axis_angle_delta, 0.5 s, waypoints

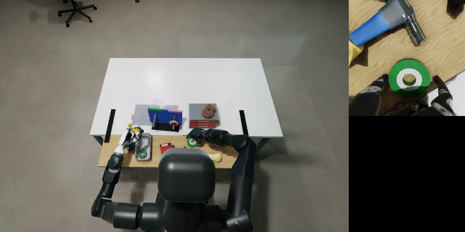R 494 -67 11, -8 3 -100, 61 79 -3, 78, tips 8 76 177, 7 170 187, -5 90 119, -23 94 124, -42 95 121. L 437 244 247, 20 -96 20, 91 26 33, 29, tips -14 110 164, -14 164 173, 1 110 113, 22 112 112, 38 116 113. Camera -89 12 1257, 53 4 -85, 4 -100 -1

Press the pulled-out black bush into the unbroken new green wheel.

right position: -0.6 -0.8 3.1; rotation: 0.53 0.61 -0.58 1.5; gripper: 8.4; thumb: 0.0 0.1 0.0; index: 0.0 0.0 0.0; little: 0.0 0.0 0.0
left position: 0.6 -4.6 0.0; rotation: 0.89 -0.08 -0.45 9.4; gripper: 0.0; thumb: 0.0 -0.1 0.0; index: 0.0 0.0 0.0; little: 0.0 0.0 0.0
